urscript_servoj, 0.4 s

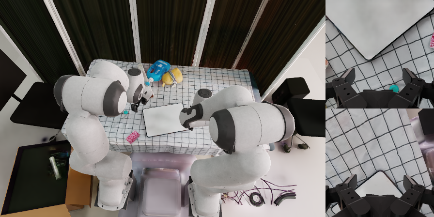R joints 0 -5 12 -163 0 159 80, 364 -179 94, 3 -1 -100, -92 40 -3, 85. L joints -5 7 -3 -145 1 154 59, 458 181 95, 2 0 -100, -92 39 -2, 85. Camera -200 -8 1108, 54 3 -84, 9 -100 2
servoj([-0.0049, -0.0865, 0.2109, -2.8417, 0.0066, 2.7818, 1.3936]) # right
rq_move(0) # right
servoj([-0.0953, 0.1252, -0.0498, -2.5394, 0.0114, 2.6808, 1.0295]) # left
rq_move(0) # left

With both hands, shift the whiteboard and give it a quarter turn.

servoj([-0.0066, 0.1002, 0.2072, -2.7815, -0.0712, 2.8809, 1.5332]) # right
servoj([-0.1025, 0.3118, -0.0521, -2.4188, 0.0427, 2.7287, 1.0672]) # left
